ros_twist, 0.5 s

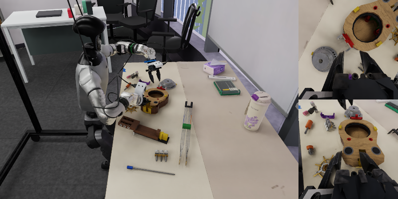R 243 -2 61, 35 73 -59, 90 -43 0, 42. L 316 167 86, 25 -44 -86, -87 -50 1, 39. Camera 257 -963 768, 1 81 -59, 100 -2 0

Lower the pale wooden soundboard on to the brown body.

right_twist: {linear: {x: 0.001, y: 0.001, z: -0.009}, angular: {x: 0.05, y: -0.01, z: 0.00}}
right_gripper: {position: 0.027}
left_twist: {linear: {x: 0.000, y: 0.000, z: 0.000}, angular: {x: 0.00, y: 0.00, z: 0.00}}
left_gripper: {position: 0.039}
